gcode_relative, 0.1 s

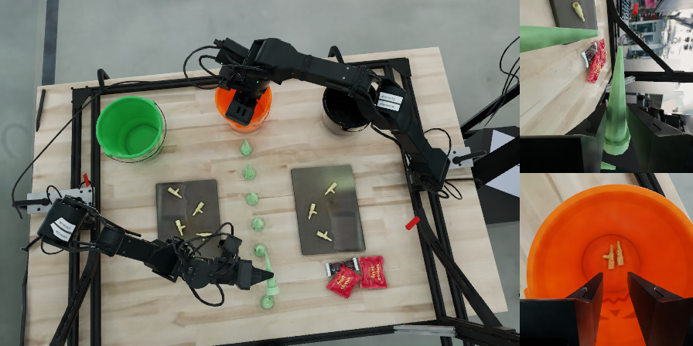R 254 -8 120, 14 26 -96, 88 -48 0, 21. L -200 -13 103, -18 -95 -26, -9 -25 96, 17. Camera -194 -6 1035, 25 -2 -97, -11 -99 -1

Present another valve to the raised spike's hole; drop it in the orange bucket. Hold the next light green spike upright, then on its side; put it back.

T1 G91 G1 X-0.2 Y-0.1 Z1.9 A0.4 B-0.6 C0.0 S21.4
T2 G91 G1 X-0.3 Y0.0 Z0.5 A0.0 B-0.3 C0.0 S0.0
